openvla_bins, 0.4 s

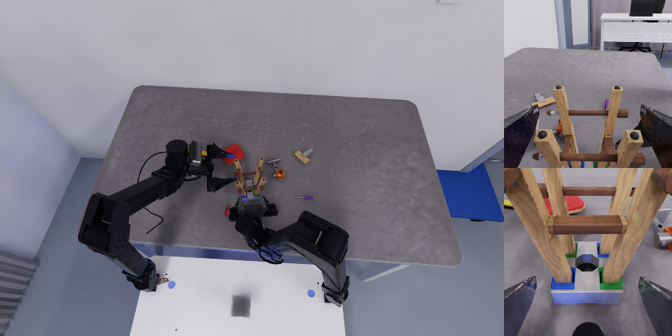R -3 117 1006, -10 -64 76, 100 -8 6, 86. L -64 -2 897, 99 -1 17, 9 86 -50, 87. Camera 973, 0 -50 -86

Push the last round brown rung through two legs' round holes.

127 125 131 128 128 128 255 128 128 128 129 128 128 255
